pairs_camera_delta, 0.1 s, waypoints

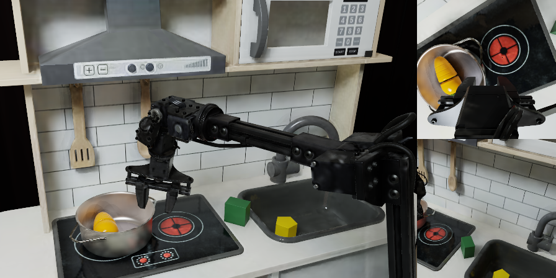R -80 97 662, -14 83 54, 98 18 -2, 30. Camera 420, 3 -92 -38

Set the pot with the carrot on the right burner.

position x=-2 y=+1 z=-2 rotation rx=+0.0 ry=-0.6 rz=-0.2 grip=-1
